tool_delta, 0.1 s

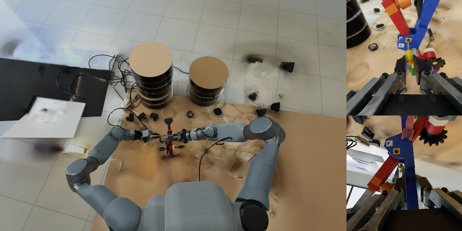R -19 1250 382, -84 54 5, 11 25 -96, 18. L -97 1286 406, 86 49 13, 11 7 -99, 13. Camera 1517, 0 92 40, 100 0 0

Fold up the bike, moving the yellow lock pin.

R500500500500500500482 L501500501500500500487
